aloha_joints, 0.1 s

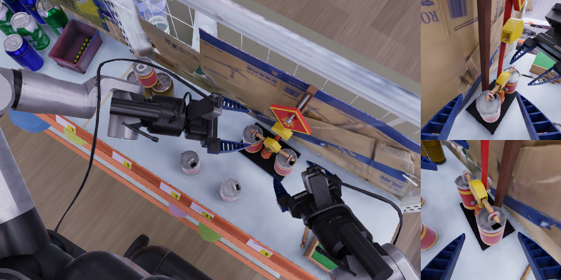R joints -41 -76 36 -127 -70 40 -86, 428 -98 99, 51 61 -61, 80 -59 8, 85. L joints 69 142 51 -115 76 -27 71, 449 61 150, 46 -84 -30, -87 -49 6, 84. Camera 201 4 843, 25 15 -96, 52 -85 0
[1.201, 2.470, 0.885, -1.998, 1.318, -0.465, 1.242, 0.82, -0.718, -1.335, 0.632, -2.211, -1.223, 0.704, -1.500, 0.83]

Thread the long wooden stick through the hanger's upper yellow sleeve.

[1.109, 2.462, 0.832, -1.973, 1.200, -0.531, 1.128, 0.83, -0.718, -1.335, 0.631, -2.211, -1.222, 0.704, -1.500, 0.84]
